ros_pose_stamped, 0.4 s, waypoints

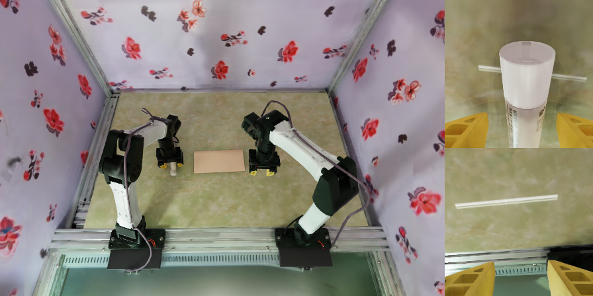R 197 -147 167, -19 0 -98, -6 -100 1, 39. L 303 205 20, -15 -1 -99, 13 -99 -1, 50. Camera -175 -1 960, 51 -1 -86, -1 -100 0
right_pose: {position: {x: 0.1971, y: -0.1473, z: 0.1672}, orientation: {x: 0.995, y: -0.030, z: -0.095, w: 0.002}}
right_gripper: {position: 0.0389}
left_pose: {position: {x: 0.3027, y: 0.2052, z: 0.0203}, orientation: {x: 0.995, y: 0.067, z: -0.077, w: 0.000}}
left_gripper: {position: 0.0496}

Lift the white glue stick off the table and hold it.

right_pose: {position: {x: 0.1970, y: -0.1474, z: 0.1674}, orientation: {x: 0.995, y: -0.030, z: -0.092, w: 0.004}}
right_gripper: {position: 0.0402}
left_pose: {position: {x: 0.3036, y: 0.2042, z: 0.0152}, orientation: {x: 0.995, y: 0.064, z: -0.078, w: 0.009}}
left_gripper: {position: 0.0504}
